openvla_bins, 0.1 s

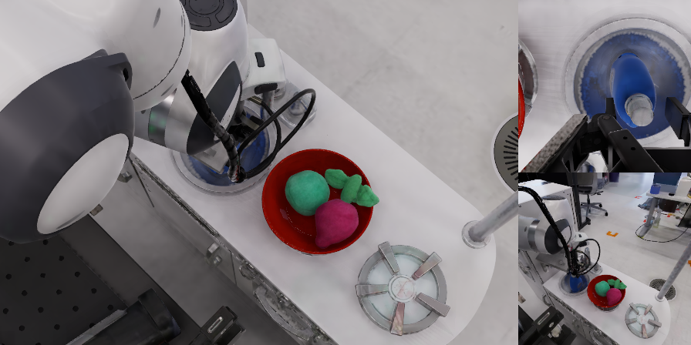R -56 -63 1049, 0 33 94, -84 -51 18, 50. Camera 1036, 0 -33 -94

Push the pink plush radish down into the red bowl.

128 125 119 128 128 128 146
